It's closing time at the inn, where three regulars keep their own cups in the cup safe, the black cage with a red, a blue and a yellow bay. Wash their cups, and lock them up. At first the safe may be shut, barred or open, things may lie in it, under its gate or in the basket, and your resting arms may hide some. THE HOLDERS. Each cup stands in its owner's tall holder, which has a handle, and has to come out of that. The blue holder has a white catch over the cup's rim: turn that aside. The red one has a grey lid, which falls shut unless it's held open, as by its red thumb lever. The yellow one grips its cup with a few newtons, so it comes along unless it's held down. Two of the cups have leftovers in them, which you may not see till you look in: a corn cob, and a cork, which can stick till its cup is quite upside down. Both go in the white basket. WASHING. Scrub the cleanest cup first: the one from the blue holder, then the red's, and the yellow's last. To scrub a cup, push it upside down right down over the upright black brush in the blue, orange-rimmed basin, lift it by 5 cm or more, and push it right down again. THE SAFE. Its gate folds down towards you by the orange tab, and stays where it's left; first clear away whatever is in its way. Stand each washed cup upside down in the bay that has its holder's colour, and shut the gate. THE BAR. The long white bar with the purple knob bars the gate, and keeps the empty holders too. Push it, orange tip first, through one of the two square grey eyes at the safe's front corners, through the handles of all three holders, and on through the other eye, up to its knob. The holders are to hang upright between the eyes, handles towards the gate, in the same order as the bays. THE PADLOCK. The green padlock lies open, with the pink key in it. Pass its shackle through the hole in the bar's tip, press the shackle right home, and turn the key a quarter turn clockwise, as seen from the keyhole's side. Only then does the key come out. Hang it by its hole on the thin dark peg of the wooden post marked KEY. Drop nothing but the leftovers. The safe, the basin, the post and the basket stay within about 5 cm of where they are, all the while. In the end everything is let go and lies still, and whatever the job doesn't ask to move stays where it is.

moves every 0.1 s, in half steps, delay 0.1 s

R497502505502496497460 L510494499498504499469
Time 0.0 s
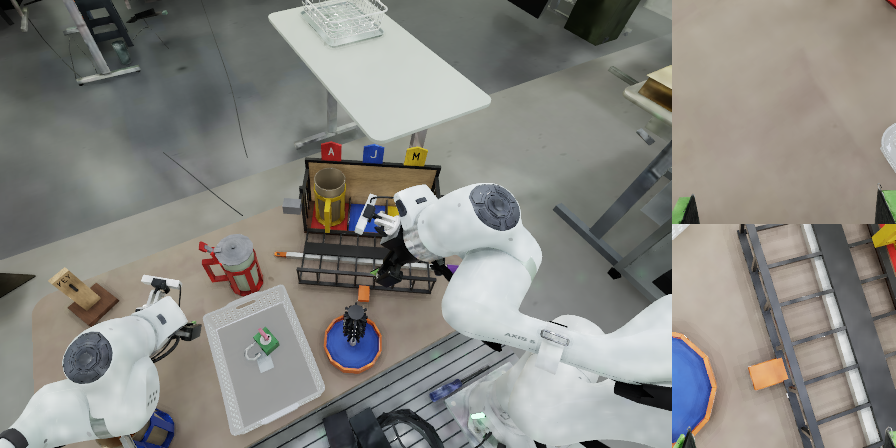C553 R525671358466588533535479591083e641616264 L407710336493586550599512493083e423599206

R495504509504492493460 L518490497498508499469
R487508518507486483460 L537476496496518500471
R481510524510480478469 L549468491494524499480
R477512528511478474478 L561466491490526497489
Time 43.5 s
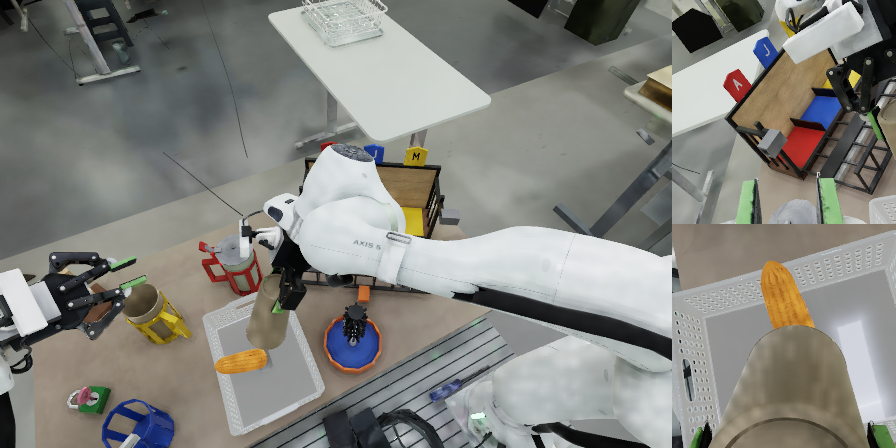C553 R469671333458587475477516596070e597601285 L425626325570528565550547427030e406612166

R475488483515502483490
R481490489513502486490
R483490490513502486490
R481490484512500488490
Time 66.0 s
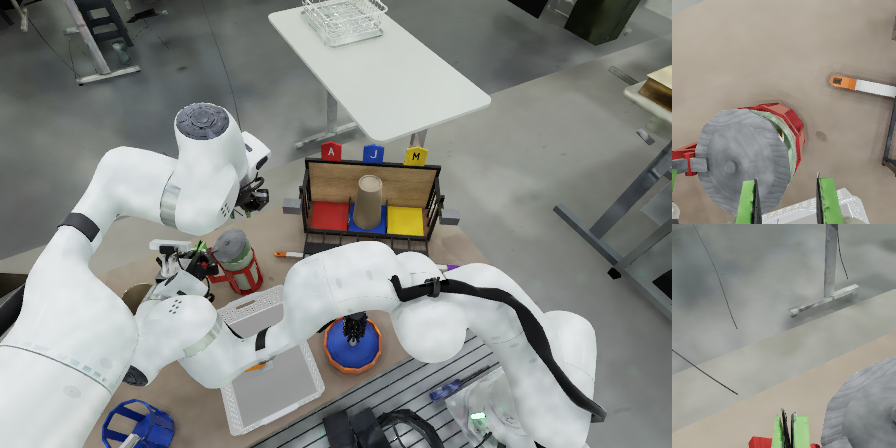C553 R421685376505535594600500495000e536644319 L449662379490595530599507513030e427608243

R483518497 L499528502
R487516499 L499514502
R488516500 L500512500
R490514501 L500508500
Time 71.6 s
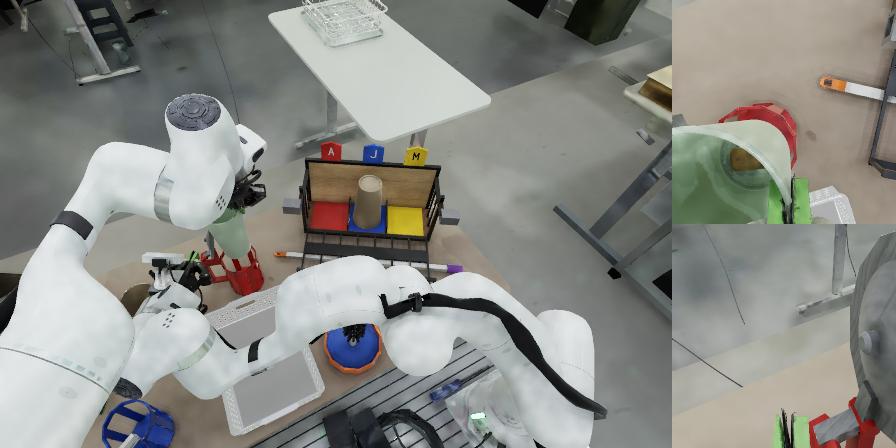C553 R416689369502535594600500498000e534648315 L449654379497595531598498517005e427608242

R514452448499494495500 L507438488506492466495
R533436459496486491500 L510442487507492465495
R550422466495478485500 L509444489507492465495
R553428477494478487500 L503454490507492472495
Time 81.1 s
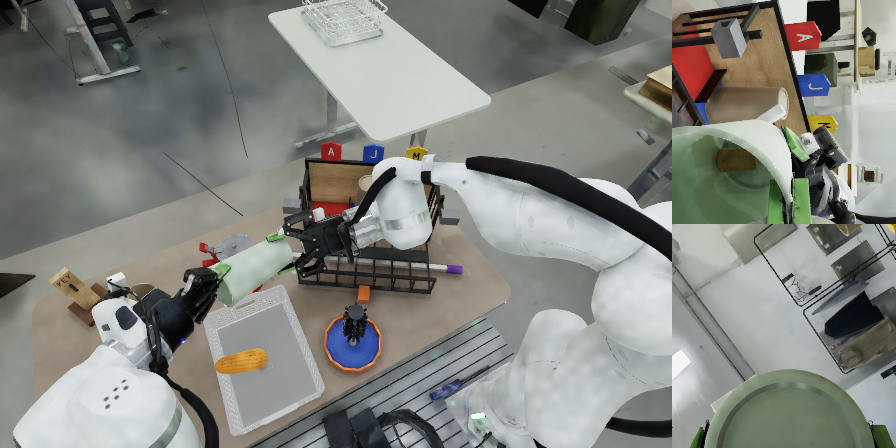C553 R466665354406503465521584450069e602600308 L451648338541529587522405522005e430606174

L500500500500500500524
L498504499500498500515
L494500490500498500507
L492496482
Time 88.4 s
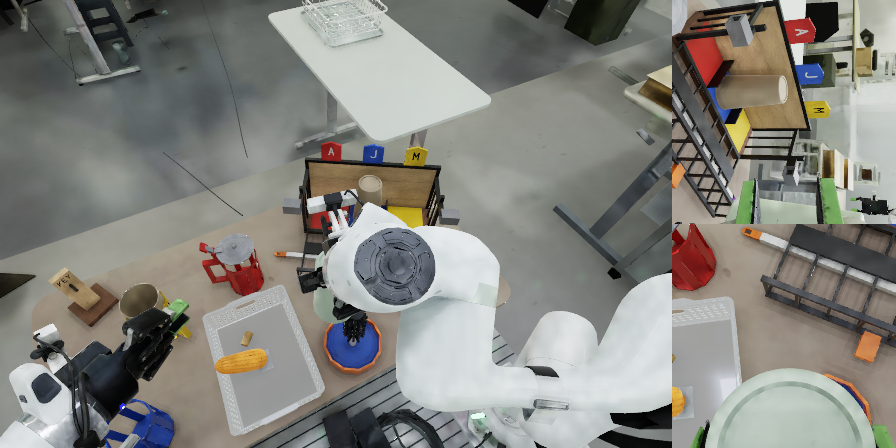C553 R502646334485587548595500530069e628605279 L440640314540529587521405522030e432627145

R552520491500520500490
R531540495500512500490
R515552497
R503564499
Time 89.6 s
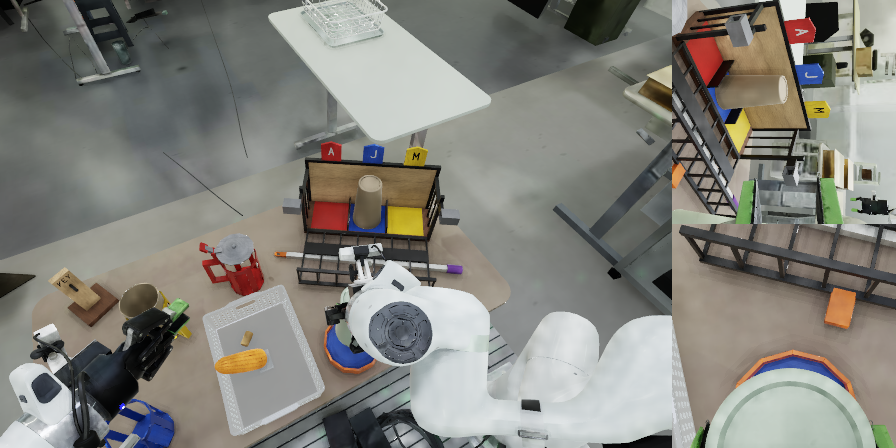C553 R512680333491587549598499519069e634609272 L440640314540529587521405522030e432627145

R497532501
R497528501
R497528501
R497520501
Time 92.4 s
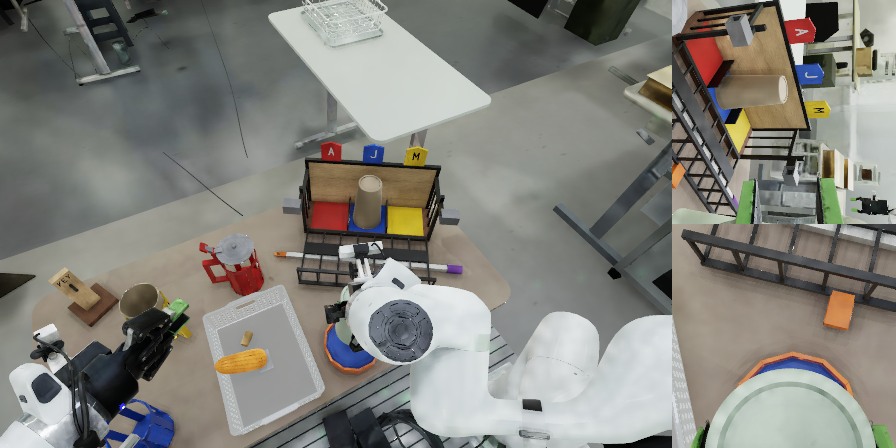C553 R512678333491587549598499519069e634609272 L440640314540529587521405522030e432627145

R498536499
R497524501
R497520501
R497526501
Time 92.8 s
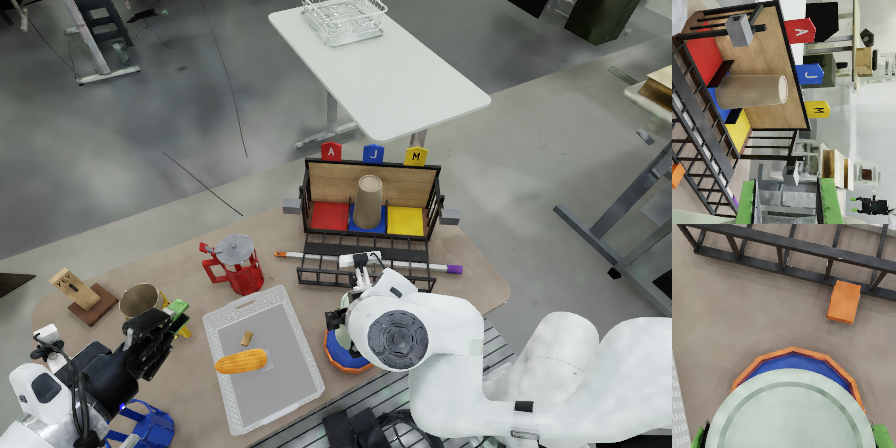C553 R512685333491587549598499519069e633609273 L440640314540529587521405522030e432627145

R497520501
R497514501
R499510502
R499510502
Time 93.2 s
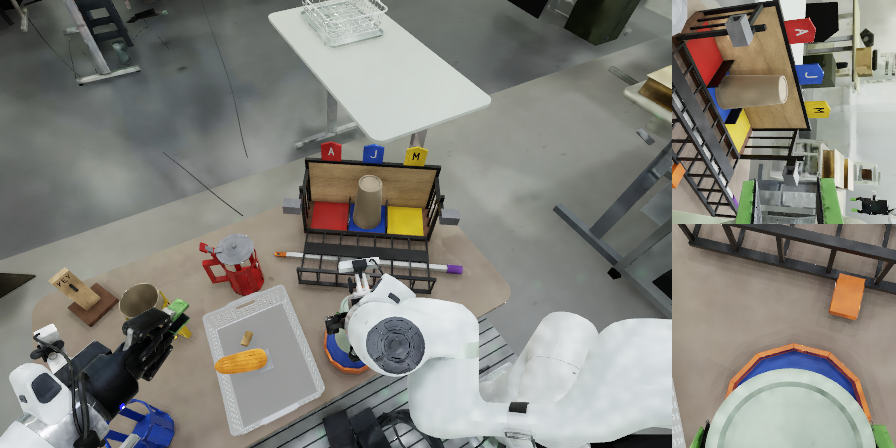C553 R512689333491587549598499519069e632608273 L440640314540529587521405522030e432627145

R499510502
R498514499
R497510501
R498506499
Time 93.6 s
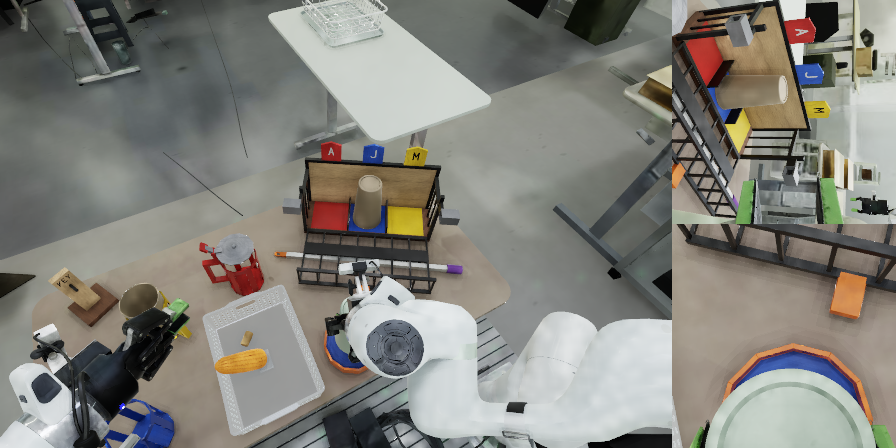C553 R512691333491586550598500519069e632608273 L440640314540529587521405522030e432627145

R498506499
R498506499
R498506499
R498506499
R498506499
R498506499
R498506499
R498488499
R498470499
R500428500
R503400499
R502384497
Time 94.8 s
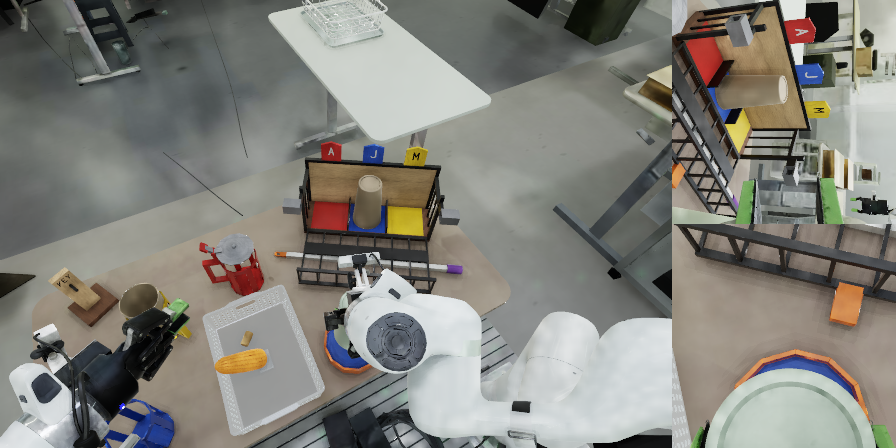C553 R511681333490586550598500519069e633609272 L440640314540529587521405522030e432627145

R502386497
R501386498
R503384499
R499406513
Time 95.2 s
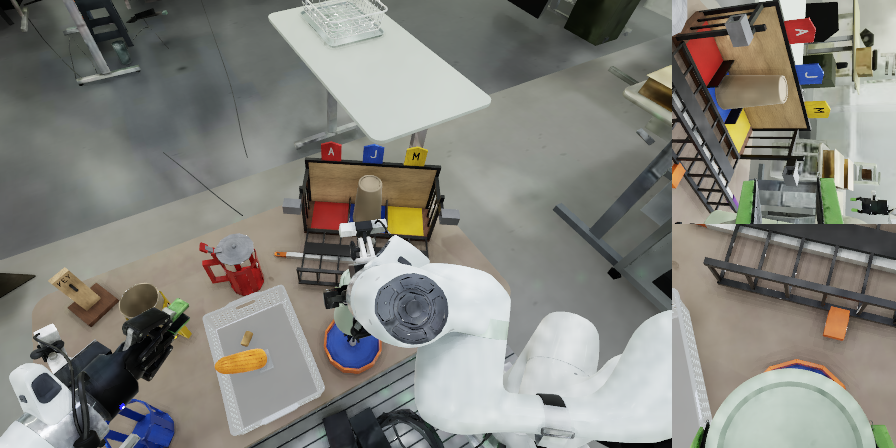C553 R511657333490586550598500519069e634609273 L440640314540529587521405522030e432627145

R496428528
R490464550498498499490
R490482561498494499490
R489496570500494500490e476490509
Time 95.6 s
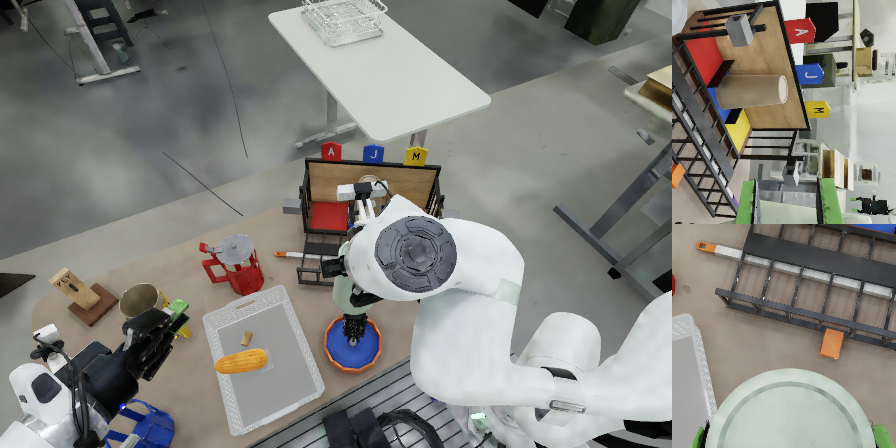C553 R510645340490587549598500520069e630607274 L440640314540529587521405522030e432627145

R488494572500494500490e474490508
R489494567
R487494566500494500490
R487502566500494500490
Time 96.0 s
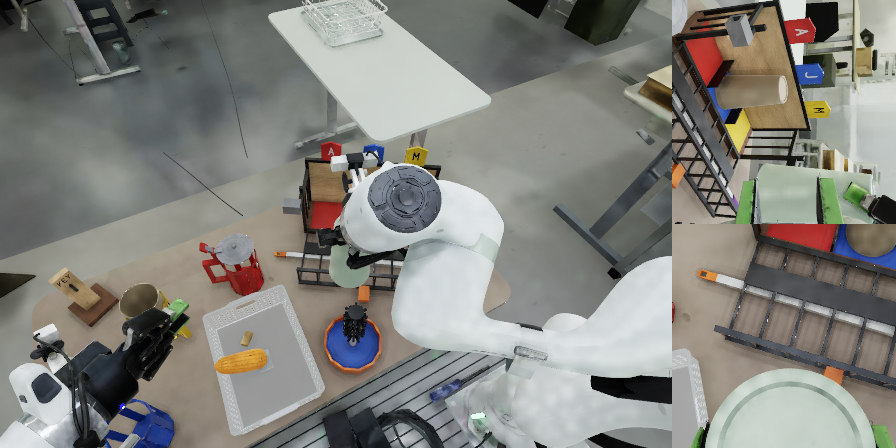C553 R508644355489587549597499524069e625605277 L440640314540529587521405522030e432627145

R489508567500494500490
R491518564
R490526561500496500490
R489532558500494500490
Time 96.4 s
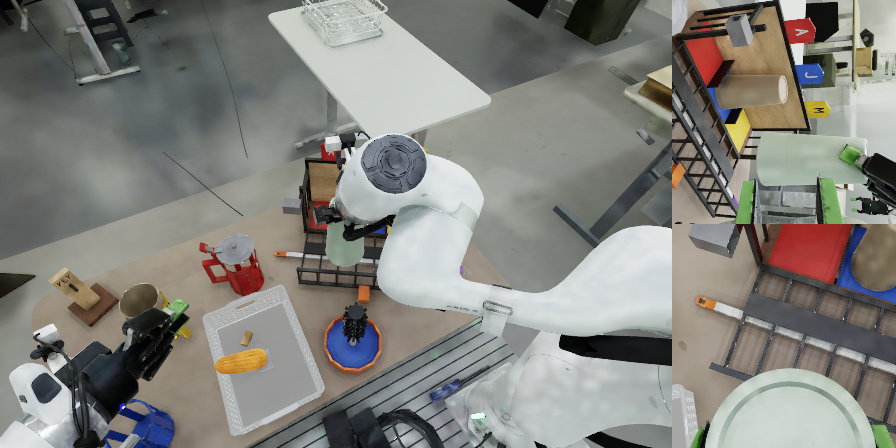C553 R506647368487587548596499527069e621603282 L440640314540529587521405522030e432627145

R488534560502494501490
R490534561502494501490
R491534559
R491532559499496502490
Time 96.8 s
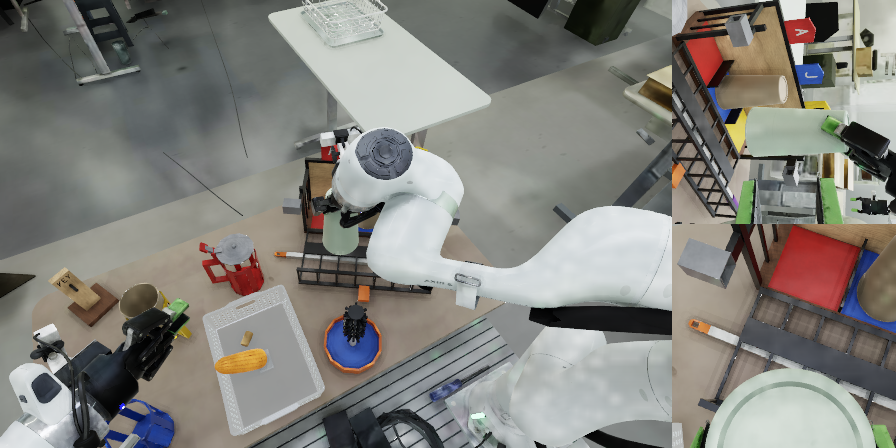C553 R504656382485587548595499530069e615601288 L440640314540529587521405522030e432627145

R491532559500494500490
R490534561
R490532561500496500490
R488532560500494500490
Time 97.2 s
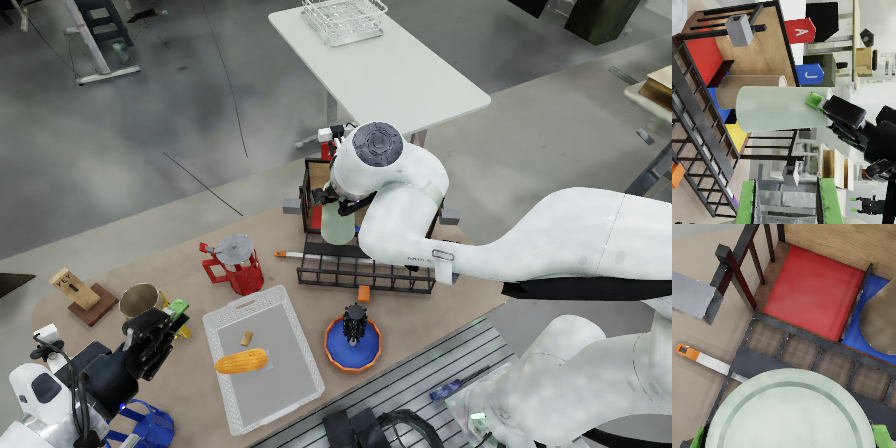C553 R502664395484587547594499533069e609600294 L440640314540529587521405522030e432627145

R488532560
R488532560500496500490
R487532562502494501490
R490530561
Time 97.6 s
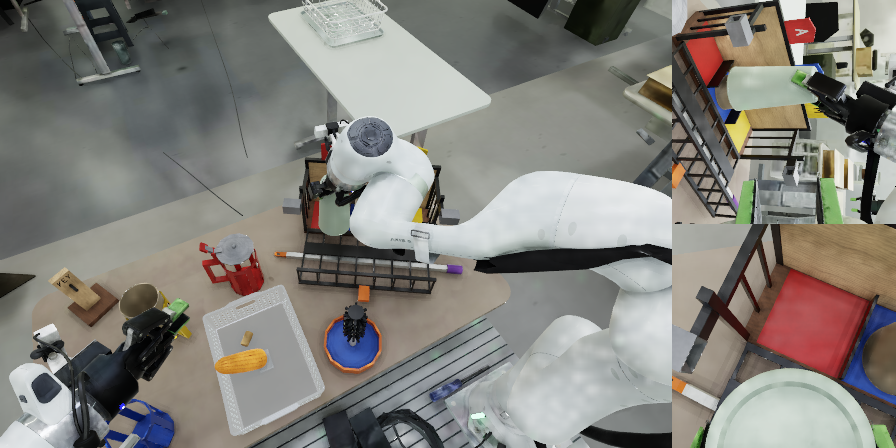C553 R500672407483587547593499536069e602600302 L440640314540529587521405522030e432627145

R491532559499496502490
R490532561500494500490
R489532563500494500490
R489534563500496500490
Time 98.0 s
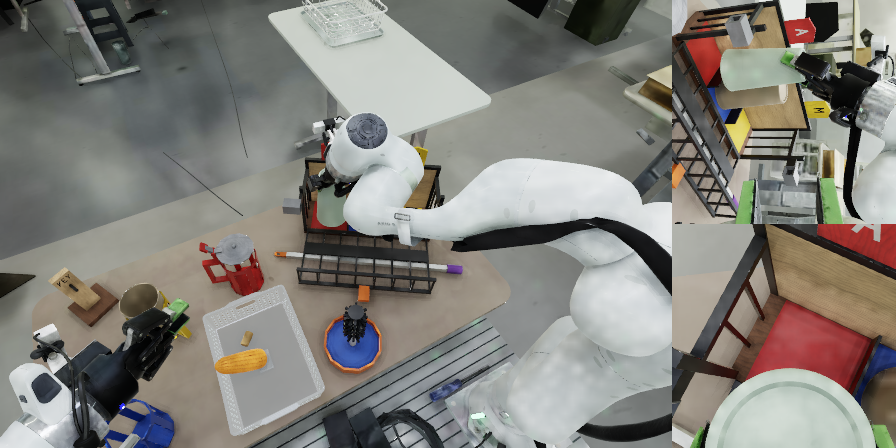C553 R499679420481587546592499539069e595601310 L440640314540529587521405522030e432627145

R486532559499494502490
R489534551
R494536538
R494524522
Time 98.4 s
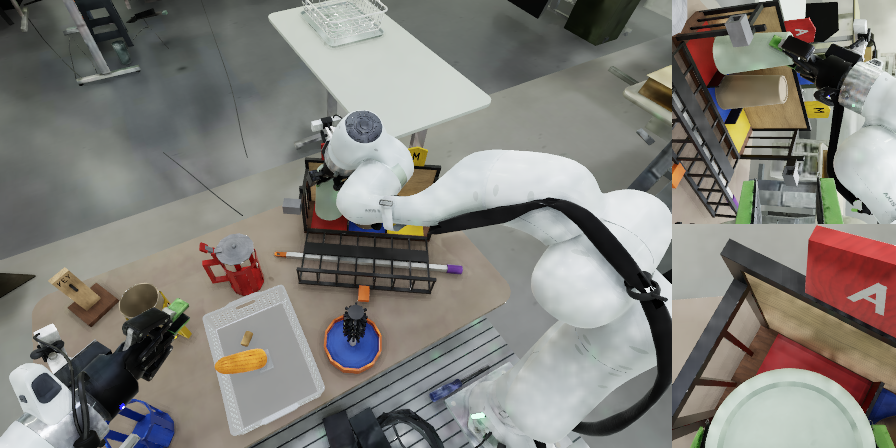C553 R497688430480587545591500541069e589604318 L440640314540529587521405522030e432627145

R496520511
R499520506
R500524504
R500520504
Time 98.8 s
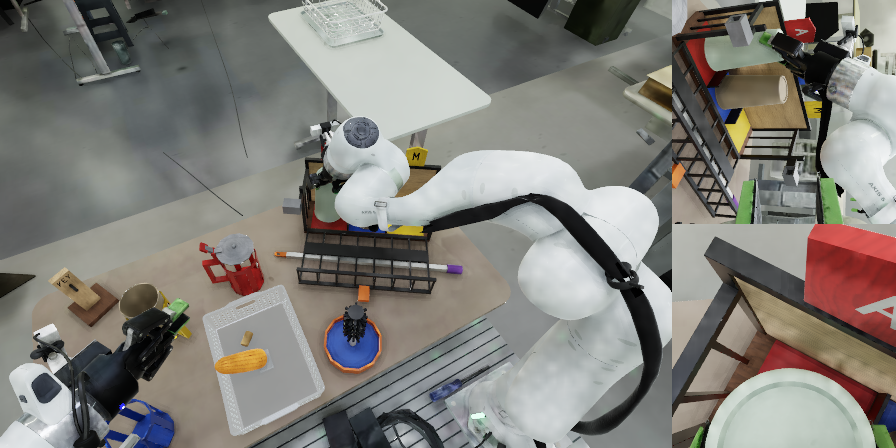C553 R496693432479587545591500542069e587605320 L440640314540529587521405522030e432627145

R501514503
R501508503
R500508504
R501510503
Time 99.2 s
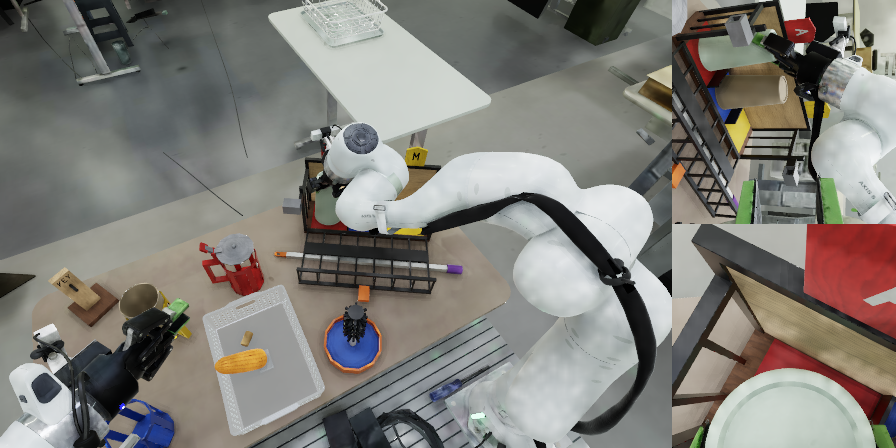C553 R496695432479587545591500542069e586606321 L440640314540529587521405522030e432627145

R501512503
R501510503
hold
hold
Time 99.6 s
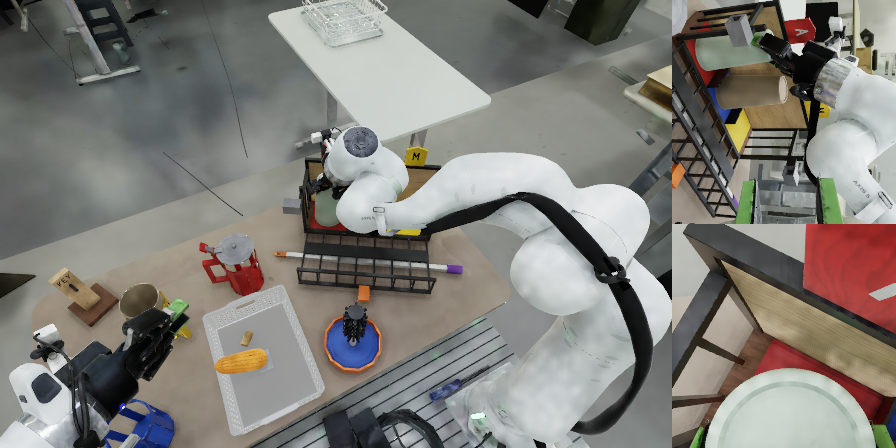C553 R496697432479587545591500542069e586606322 L440640314540529587521405522030e432627145

hold
hold
R500502500500498500514 L494504503498504503500
R500502500500498500514 L486510508496508507500
R500502500500500500514 L471518518492518514500
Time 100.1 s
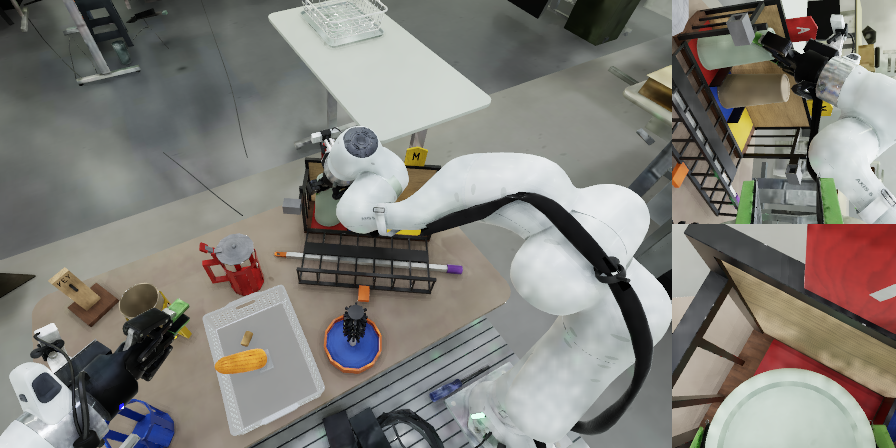C553 R496697432479587545591500542072e586606322 L439641314541530586524405522030e432626146

R500498500500500500509 L462524526490524522500
R502480492 L452526530489526523500
R506466485 L453526528488526525500
R510448471 L458526524489524523500
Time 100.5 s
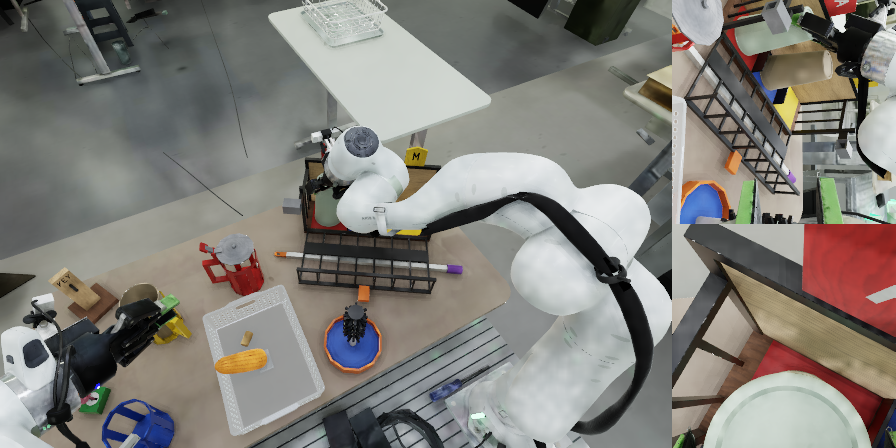C553 R496696432479586546591500542083e586605321 L432646319549543576542412523030e430617156

R509442461500496500500 L458522524488522521500
R507454465 L469518517492518514500
R498468460500494500460 L466520519490520517500
R487472451502488501460 L459526523490524524500
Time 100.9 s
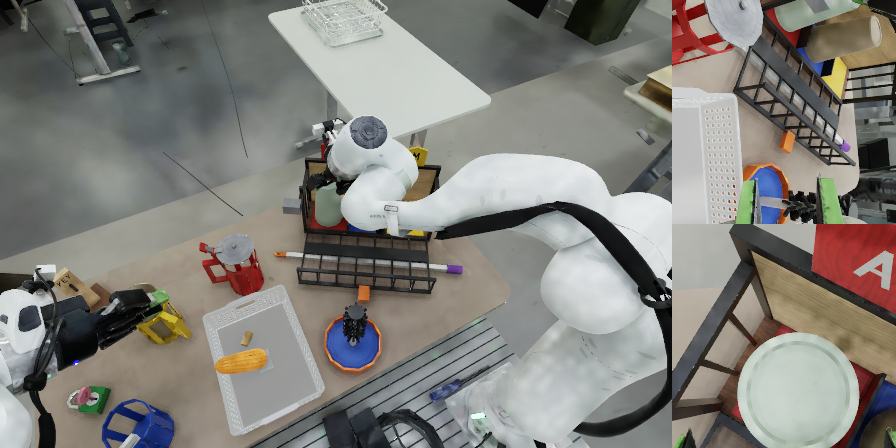C553 R498685425478586546590499545081e593602313 L424652323553557563559422520030e426608171

R474474437501484503460 L451530529488526525500
R477478436502482504469 L450530531488526525500
R472486440502482504478 L452530527488528525500
R472486440502482504488 L452526527488526525500
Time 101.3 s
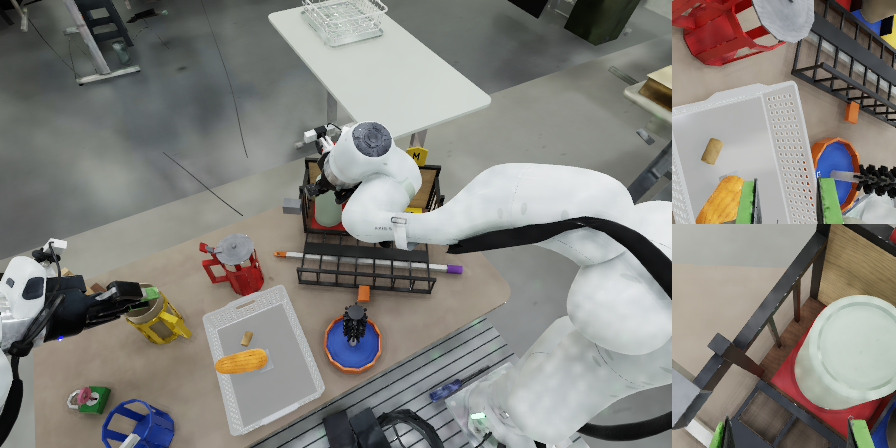C553 R492680412470585544583500556044e597601308 L414658329551572547576437513030e423602186

R473482438501482503500 L449528528488526525500
R473482438502482504500 L452530527488526525500
R472484440502482504500 L452528527486528524500
R472486440502482504500 L452530527487528527500
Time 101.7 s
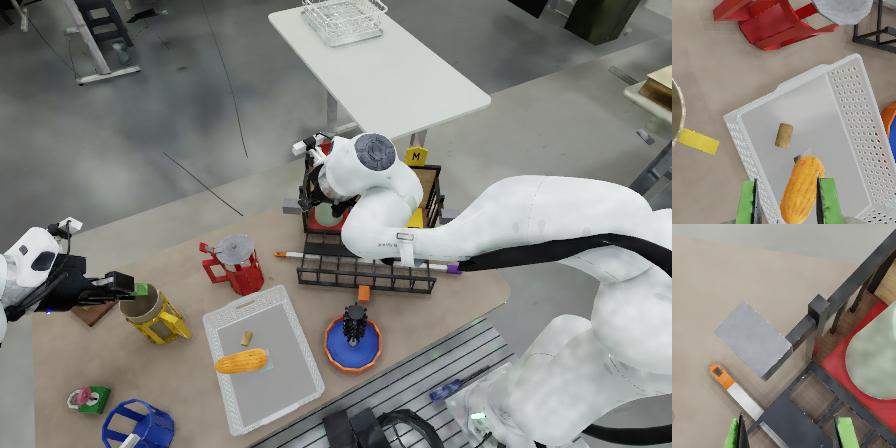C553 R486676401464583542576501565041e600600303 L405664333546583533587451503030e420600200

R469490442502484504500 L451528529487526527500
R465496445502486504500 L452528527488526525500
R457508450501490503500 L452528527488526525500
R454512455501492503500 L451530529488526525500
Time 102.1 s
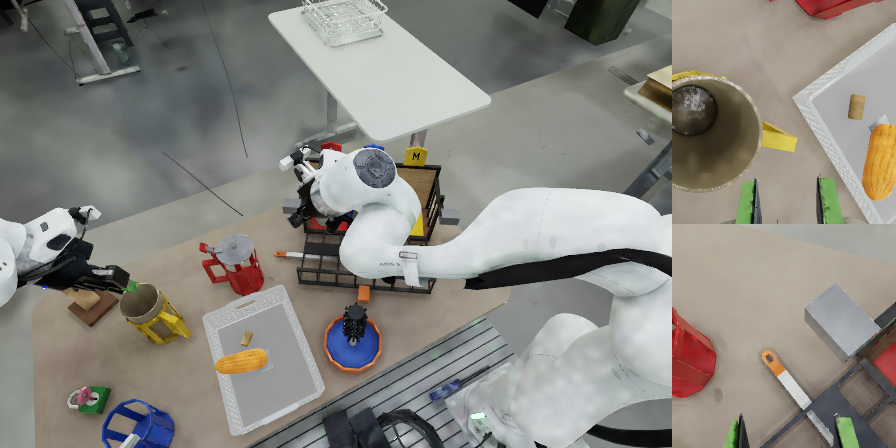C553 R478675388457582538567501574041e601600301 L394671339532594515594470486030e417601218

R451516457502492501500 L452528527488526528500
R449516456502492501500 L451528529487526527500
R449514456502494501500 L453526528488526525500
R450514459502494501500 L456528528489524523500
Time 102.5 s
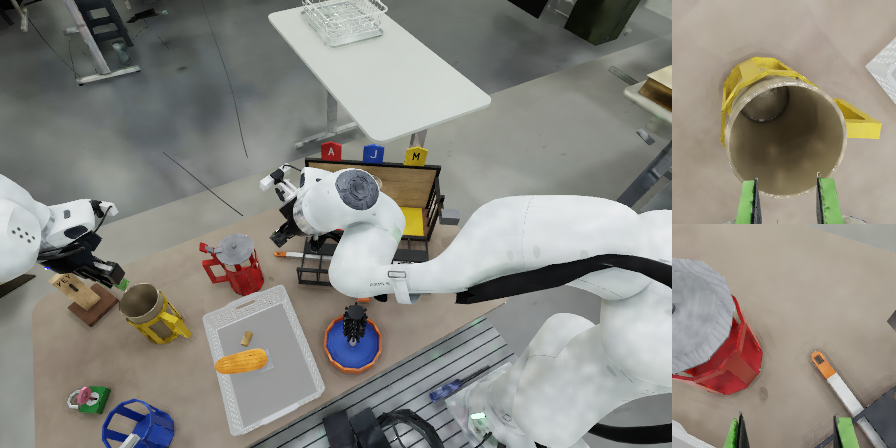C553 R469678379454581536563501577041e598600302 L385676344517598504595484472030e415603229

R450516459502494501500 L467520520493516517500
R450516459501492503500 L479510513496512511500
R449516456502492501500 L488502505499506506500
R451514457502492501500 L496502502
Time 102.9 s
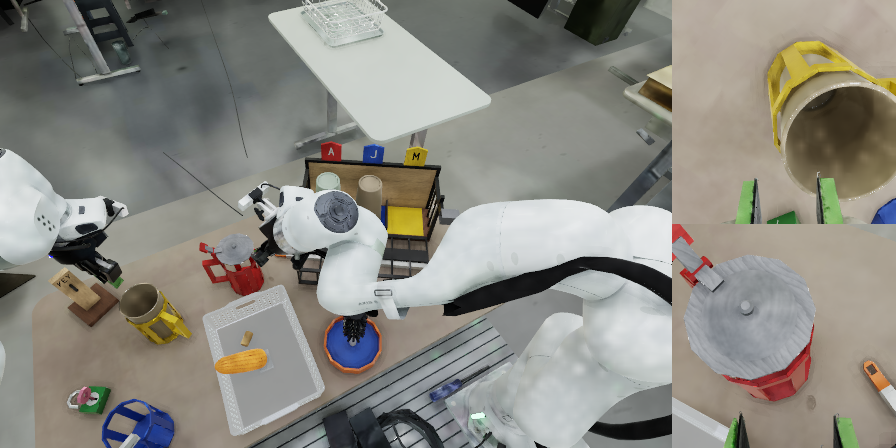C553 R457682369451580534558501581041e592601304 L379680347507600498592493461030e415605236

R448514458502494501500
R450514459501494503500
R448516458502492501500
R449514456502492501500
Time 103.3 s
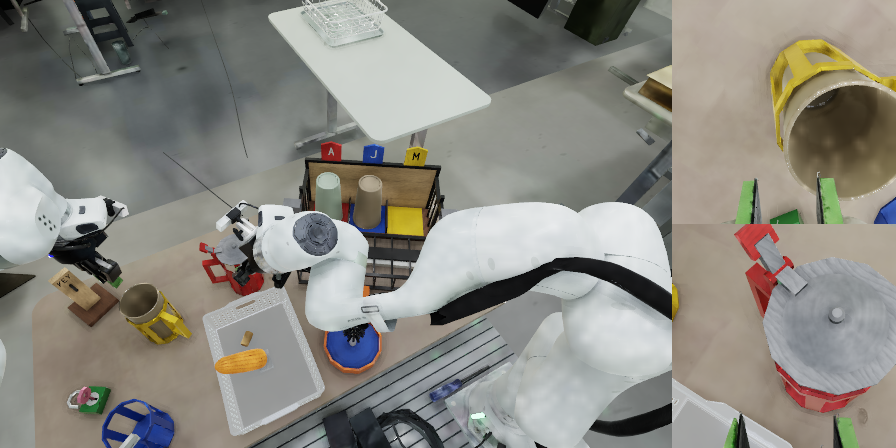C553 R448685361448579532554501584041e587602306 L379680347507600498592493462030e415606236

R449514456502494501500
R451514457502494501500
R450516459501492503500
R447516460501492503500
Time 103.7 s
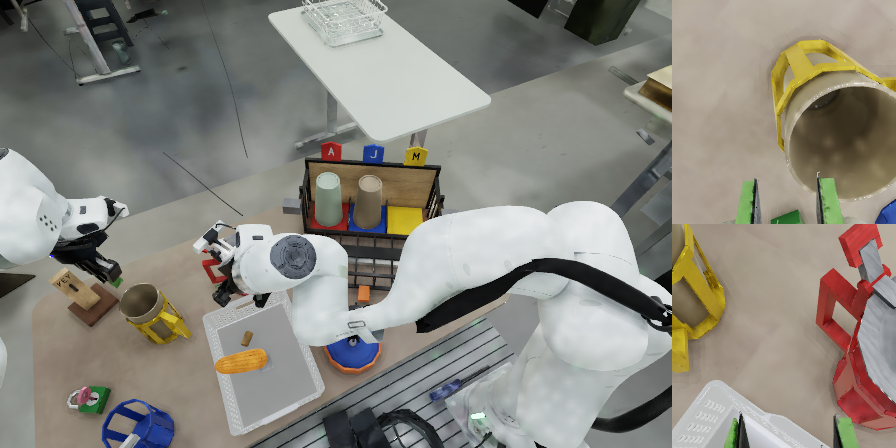C553 R438688351446579530549501587041e580605308 L379680347506600498592493462030e415606236

R448516458502494501500
R449514456502494501500
R452512458502494501500
R459512467502494501500
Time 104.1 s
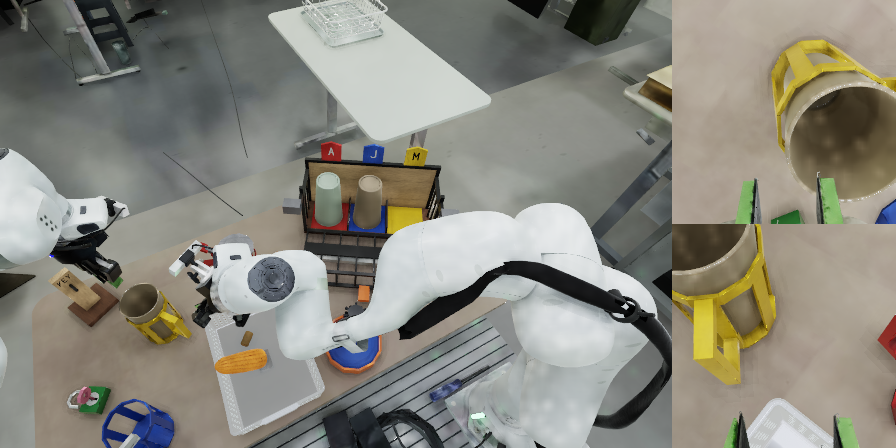C553 R426692341443578527544501590041e572608310 L379680347506600498592493462030e415606236

R467508476
R473506482502498501500
R480504483502496501500
R481506484
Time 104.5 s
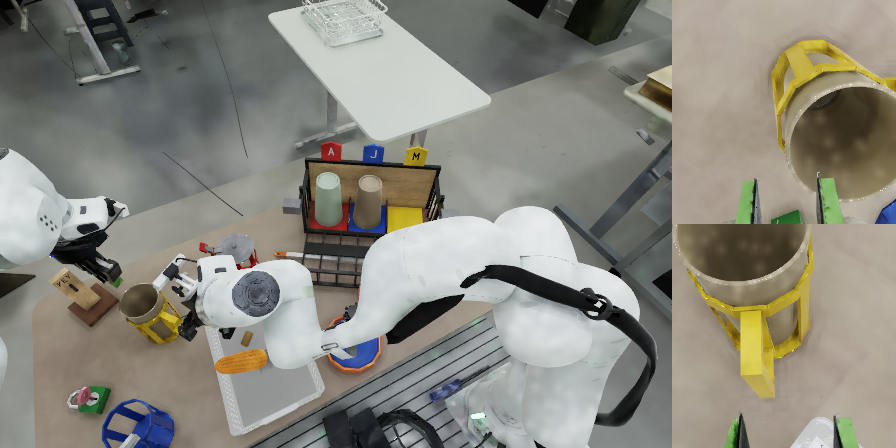C553 R421694336442577526541500591041e568610311 L379680347506600498592493462030e415606236

R484504488
R484502491
R491502492502498501500
R490502494
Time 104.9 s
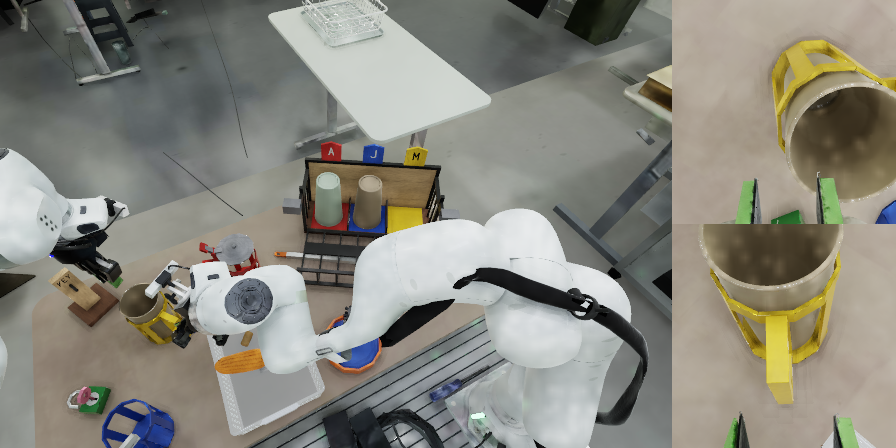C553 R418695334441577525540500592041e565612311 L379680347506600498592493462030e415606236

R490502494
R487502490
R490500494
R497500498
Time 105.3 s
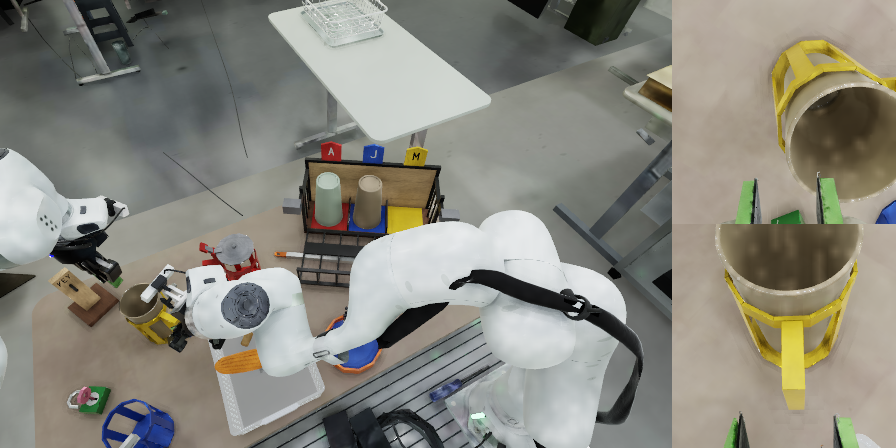C553 R416696332441577525539500592041e564613311 L379680347506600498592493462030e415606236

hold
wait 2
R494506503 L500510500
R489512507 L500518500
R474526513 L501540498
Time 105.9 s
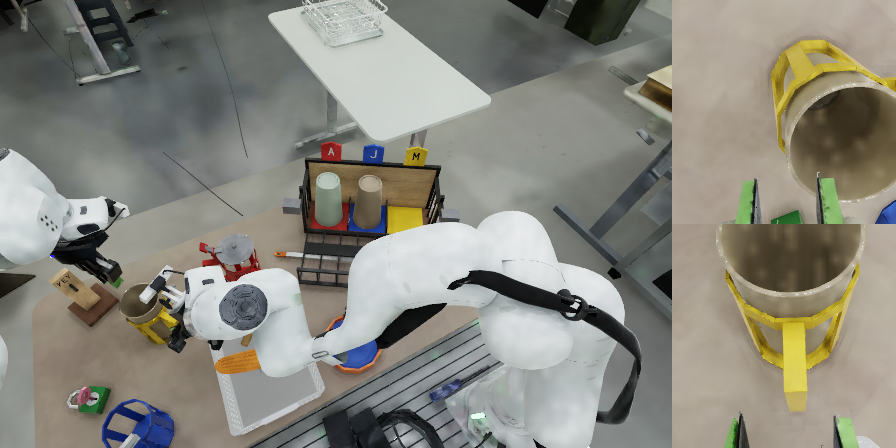C553 R415696332441577525539500592041e562614311 L379681347506600497592493462030e415606237

R467532518 L503552499
R462538517 L504560498
R462538517 L504558500
R471528511 L504544500
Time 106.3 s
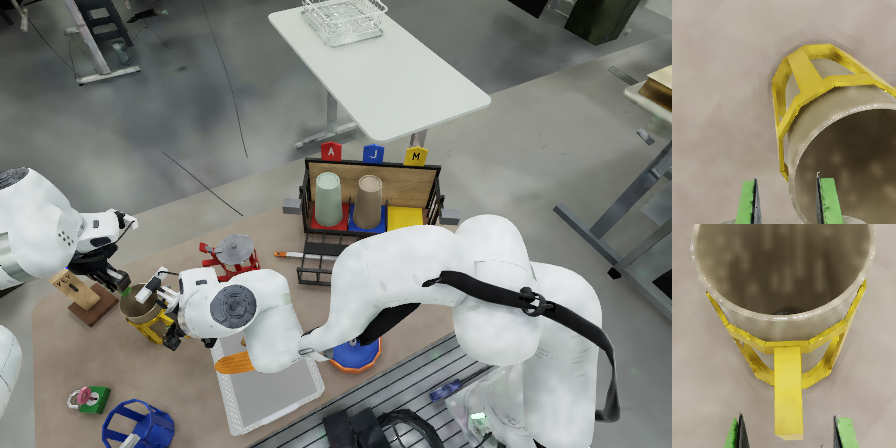C553 R409704336441577525539500592041e556619314 L380692347506600497592494462030e415606237

R477520508 L504534500
R488508505 L503518499
R494504503 L503510499
R497500501500500500460 L502502501501502498470
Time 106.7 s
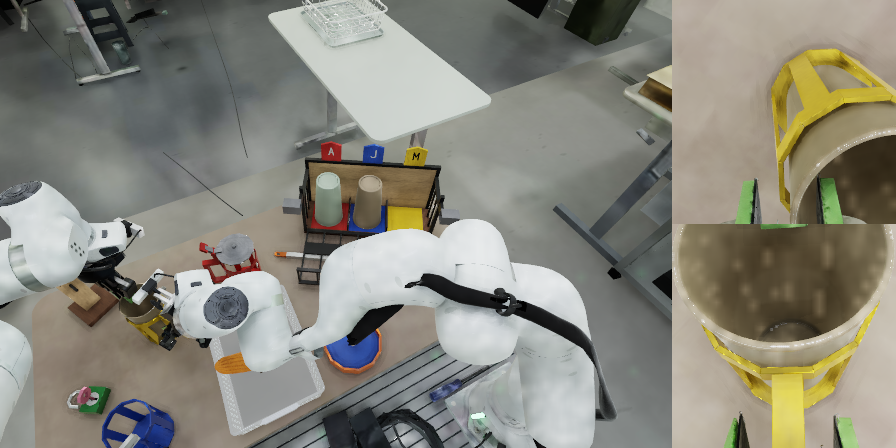C553 R406708337441577525539500592041e552623315 L380698347506600497592494462030e415606238

R497500501500500500460 L503500502501502498470
R497498501500500500462 L502500501501500498472
R498500499500500500471 L502502501501500498482
R498500499500500500481 L502502501501500498490
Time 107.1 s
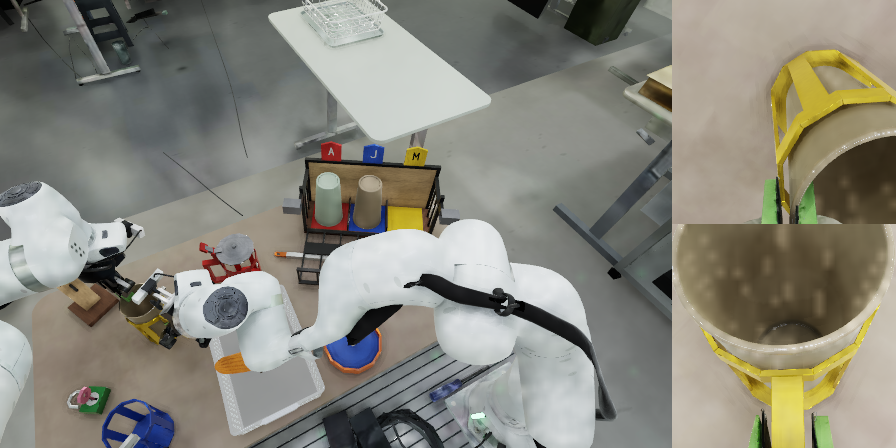C553 R405708337441577525539500592018e552623315 L380698347506600497592493461007e415606238

R498500499500500500485
R498500499500500500485 L502486501
R498500499500500500485 L502472501
L502444501
